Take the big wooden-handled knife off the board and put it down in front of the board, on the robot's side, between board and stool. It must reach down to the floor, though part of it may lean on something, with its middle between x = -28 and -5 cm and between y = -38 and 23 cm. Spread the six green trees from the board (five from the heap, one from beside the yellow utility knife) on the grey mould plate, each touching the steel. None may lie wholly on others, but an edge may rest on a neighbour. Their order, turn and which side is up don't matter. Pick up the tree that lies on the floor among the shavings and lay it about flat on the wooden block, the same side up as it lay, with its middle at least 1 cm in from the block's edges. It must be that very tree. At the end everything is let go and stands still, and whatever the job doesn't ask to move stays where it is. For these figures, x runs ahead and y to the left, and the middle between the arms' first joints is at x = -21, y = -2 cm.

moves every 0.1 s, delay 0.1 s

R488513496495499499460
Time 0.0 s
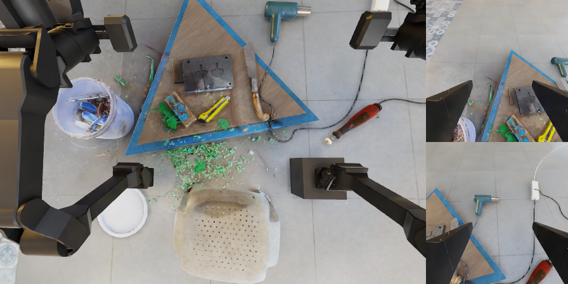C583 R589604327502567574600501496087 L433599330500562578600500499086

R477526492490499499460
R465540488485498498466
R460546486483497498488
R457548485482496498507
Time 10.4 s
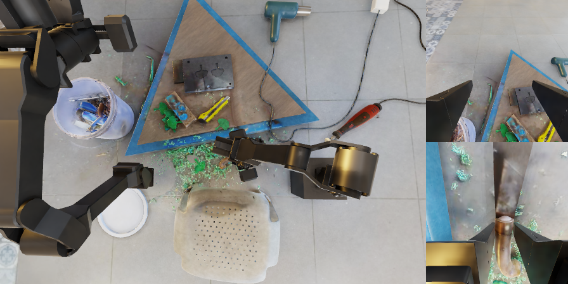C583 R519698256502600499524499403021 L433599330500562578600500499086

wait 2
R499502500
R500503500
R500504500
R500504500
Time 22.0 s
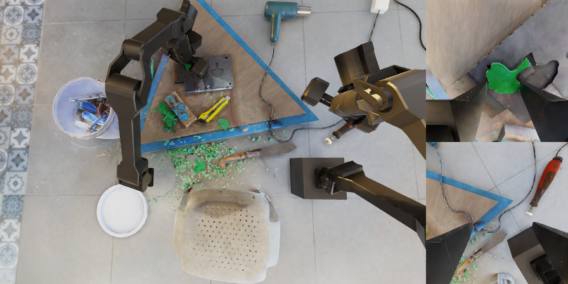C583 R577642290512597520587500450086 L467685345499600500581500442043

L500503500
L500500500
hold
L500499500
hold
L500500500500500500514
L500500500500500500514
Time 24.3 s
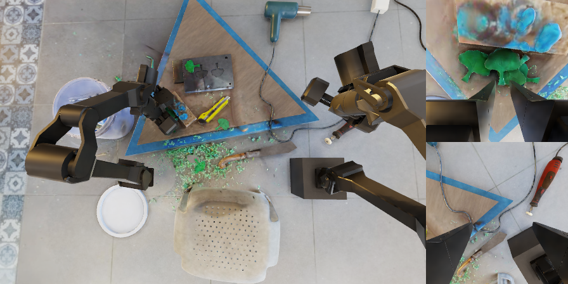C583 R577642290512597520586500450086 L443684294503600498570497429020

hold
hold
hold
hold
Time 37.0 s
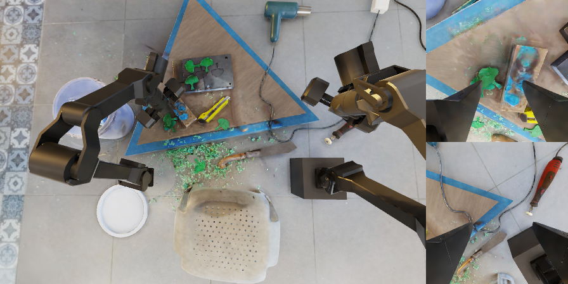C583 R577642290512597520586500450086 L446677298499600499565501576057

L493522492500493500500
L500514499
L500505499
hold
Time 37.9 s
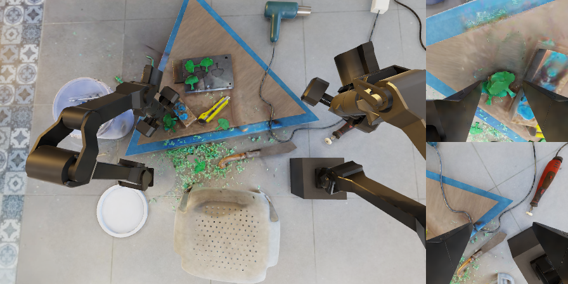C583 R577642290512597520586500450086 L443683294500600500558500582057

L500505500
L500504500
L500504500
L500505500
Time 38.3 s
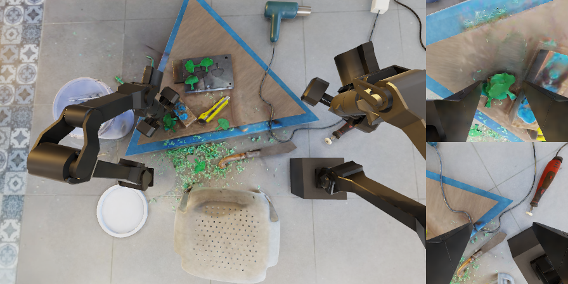C583 R577642290512597520586500450086 L443685295500600500558500582057

L500505500
L500505499
L500505499
L500505499
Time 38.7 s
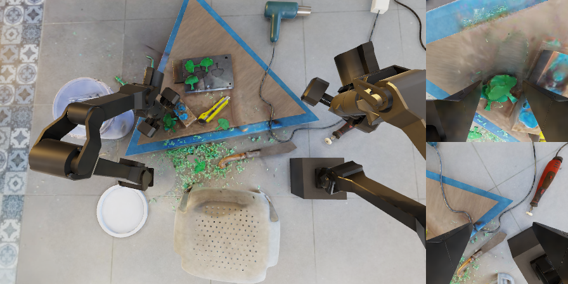C583 R577642290512597520586500450086 L443686295500600500558500582057

L500505499
L500505499
L500504499
L500503499
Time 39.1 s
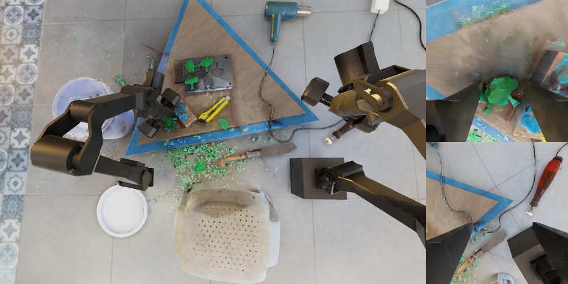C583 R577642290512597520586500450086 L443688295500600500558500582057

L500502500
L500502500
L500503499
L500503500
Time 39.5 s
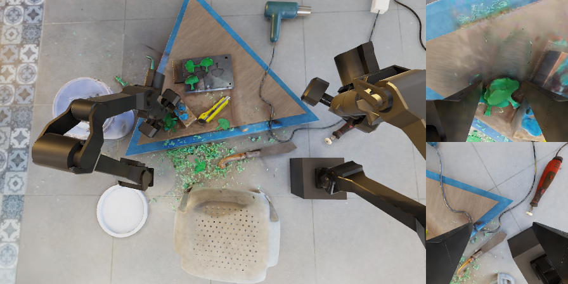C583 R577642290512597520586500450086 L443689295500600500558500582057

L500503500
L500500500
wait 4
L500500500500500500495
L500500500500500500495
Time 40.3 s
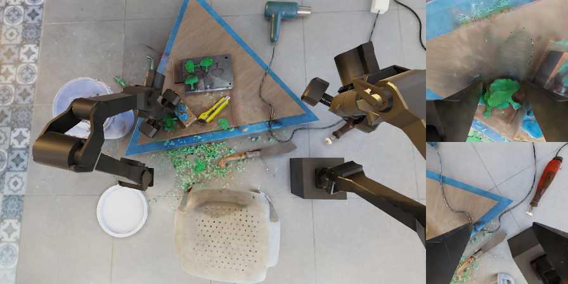C583 R577642290512597520586500450086 L443689294500600500558501582056

L500500500500500500491
L500500500500500500491
L500500500500500500495
L500497501501500500491
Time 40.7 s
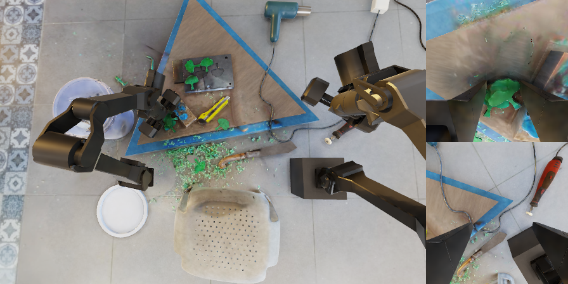C583 R577642290512597520586500450086 L443689294500600499558501581045

L498484499501503500495
L496471497500506500495
L502464503500514500491
L509463510500520501495
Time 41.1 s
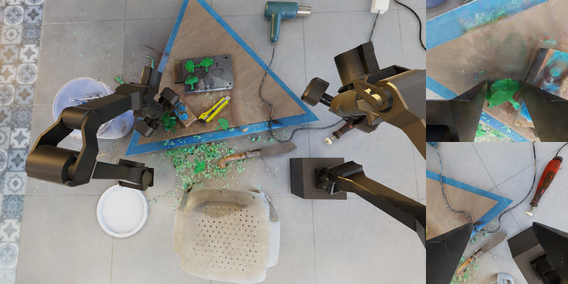C583 R577642290512597520586500450086 L442682294500600500563500578044

L526476525501525500495
L537489535500525500495
L544497544500525500506
L545498544500526501500
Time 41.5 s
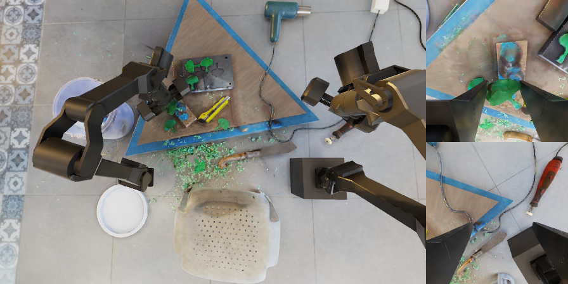C583 R577642290512597520586500450086 L453674306500600500585500553043

L545499543500526501500
L544499543500526501500
L544498544500526500500
L544498543500526501500
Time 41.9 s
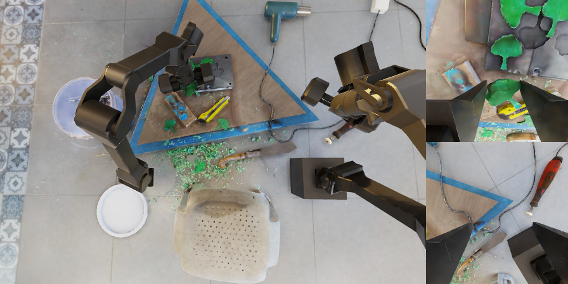C583 R577642290512597520586500450086 L472675323499600500598501519043

L536507535500524501500
L529516527500523500500
L515521514500515500500
L505521505500508500500
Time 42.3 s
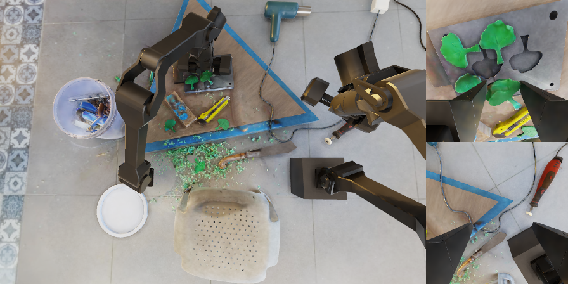C583 R577642290512597520586500450086 L485679336499600500599501486044

L500512500
L500504500
hold
hold
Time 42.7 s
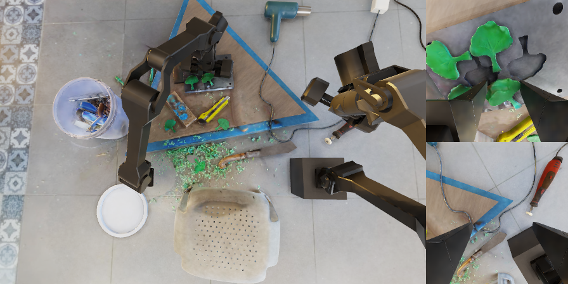C583 R577642290512597520586500450086 L486684337499600500598501482044

hold
hold
L499500500500500500514
L499499500500500500513
L498487496500496500508
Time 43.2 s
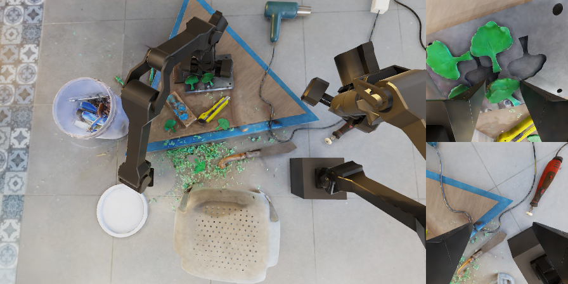C583 R577642290512597520586500450086 L486684337499600500598501482054

L495476492500491500500
L483480473500484500464
L471491454500480500464
L465500443499478500478
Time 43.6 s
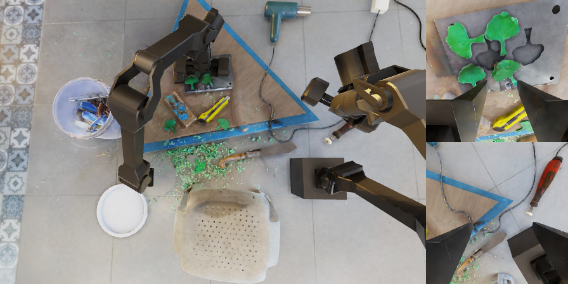C583 R577642290512597520586500450086 L481676329499600500600501497031

L464501443500478500500
L463502442500478500505
L463502442500477499500
L463501442500477499500
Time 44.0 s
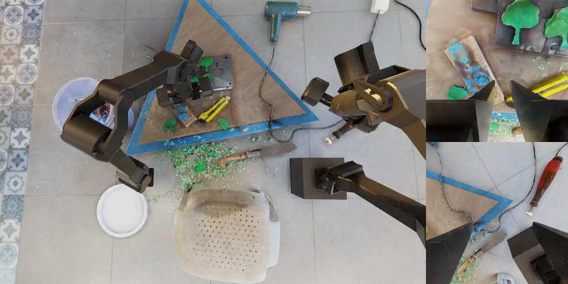C583 R577642290512597520586500450086 L466676306498600499596502528021

L463501442500478500500
L470513453500478500500
L477525464500478500500
L488529481500485500500
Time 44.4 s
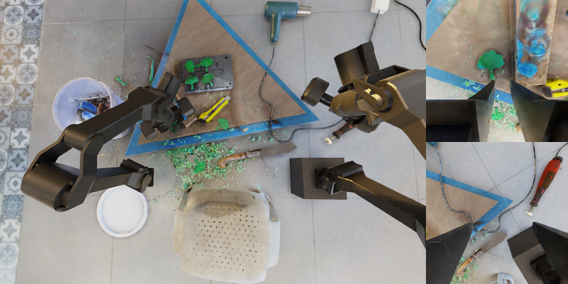C583 R577642290512597520586500450086 L453678285498600499583502556021

L496528493500493500500
L500516500
L500506500
hold
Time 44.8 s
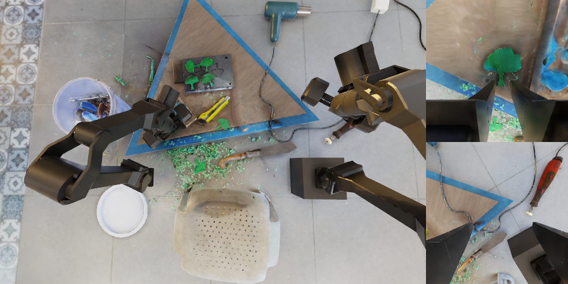C583 R577642290512597520586500450086 L451687282499600500577501564021

hold
hold
hold
L500502500
L500504500501500500500
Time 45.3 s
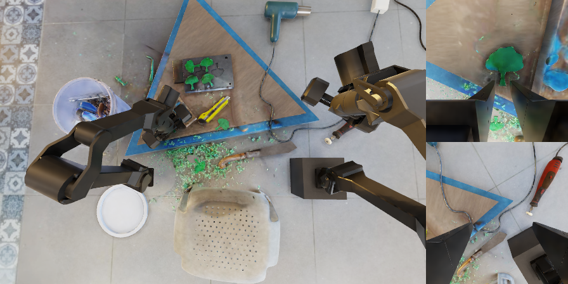C583 R577642290512597520586500450086 L450687282499600499577502564021

L501505500
L500505500
L500503500
L500503499
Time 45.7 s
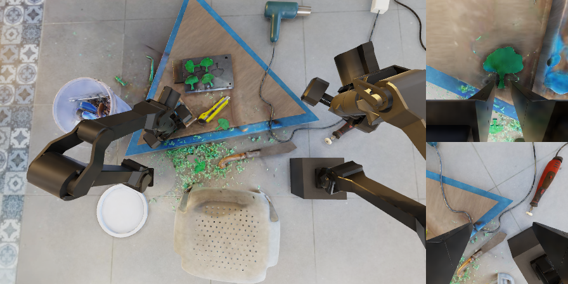C583 R577642290512597520586500450086 L451688282499600500577501564021

L500503499
L499503499
L499502499
L500502500
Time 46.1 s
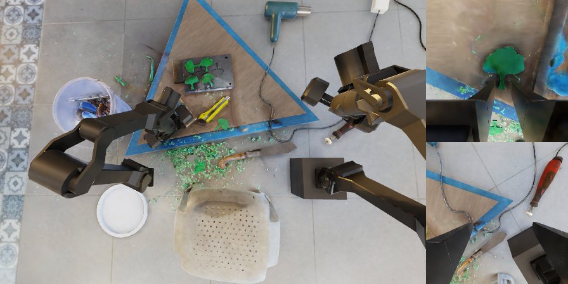C583 R577642290512597520586500450086 L451689282499600500577501564021

L500503500
L500500500
L500500500
L500500500
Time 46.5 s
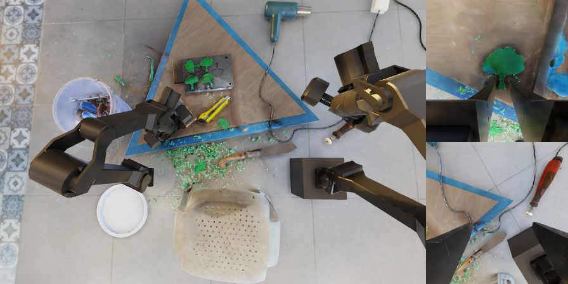C583 R577642290512597520586500450086 L451689282499600500577501564021

L500499499
L500498499
hold
hold
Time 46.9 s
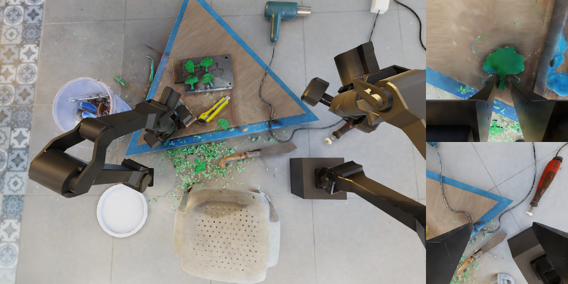C583 R577642290512597520586500450086 L451689282499600500577501564021

hold
hold
L500500501501500500495
L499501500501500500495
L499501499500500500491
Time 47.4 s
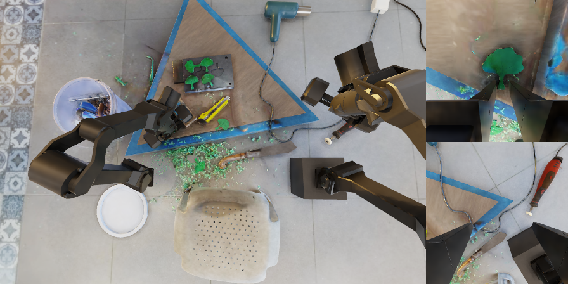C583 R577642290512597520586500450086 L451689283499600500577501564016

L500500500500500500494
L500500500500500500495
L500501500500500500495
L500487500500501500495
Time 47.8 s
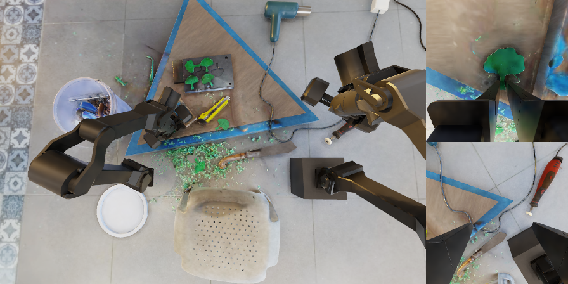C583 R577642290512597520586500450086 L451689283499600501577501564008

L500473500500502500495
L506464507500506500495
L512462515501510499495
L526475533501512499506
